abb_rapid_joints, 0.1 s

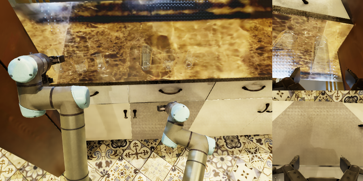R joints 67 -110 112 -123 -79 -19, 501 -205 -214, 54 0 -84, 0 100 0, 83. L joints 89 -88 45 -93 -83 -7, 567 359 153, 71 13 -69, -17 98 0, 87. Camera -41 -1 860, 52 -2 -85, -4 -100 -1
T_ROB_R: MoveAbsJ [67.5,-110.3,112.1,-122.9,-78.6,-18.7], vmax, fine, tool0;
T_ROB_R: g_MoveTo 82.5;
T_ROB_L: MoveAbsJ [89.2,-87.7,44.7,-93.1,-82.8,-6.6], vmax, fine, tool0;
T_ROB_L: g_MoveTo 87.5;

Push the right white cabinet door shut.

T_ROB_R: MoveAbsJ [67.2,-110.9,111.5,-121.6,-78.4,-19.0], vmax, fine, tool0;
T_ROB_R: g_MoveTo 87.5;
T_ROB_L: MoveAbsJ [88.9,-87.8,44.1,-92.5,-82.6,-6.8], vmax, fine, tool0;
T_ROB_L: g_MoveTo 87.6;
